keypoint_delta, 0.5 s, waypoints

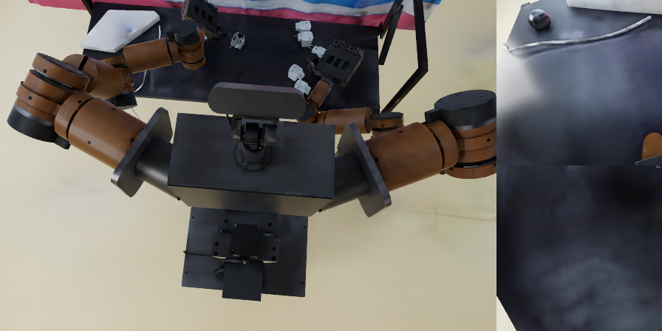R 341 1257 760, 5 98 18, -92 11 -37, 27, tips -95 -78 145, -87 -103 146, -64 -121 144, -37 -90 43, -19 -109 36. L -194 1255 904, -41 91 -10, -44 -10 89, 89, tips -94 65 156, -130 157 151, -107 179 150, -36 90 44, -19 109 34. Camera 1281, 1 96 27, 100 -1 0

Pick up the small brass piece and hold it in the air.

R500509500496501499504500502t500500501i500501500m500500500r500500500l500500500 L500500500502500496498500504t500500500i501500500m500500500r500500499l500500500
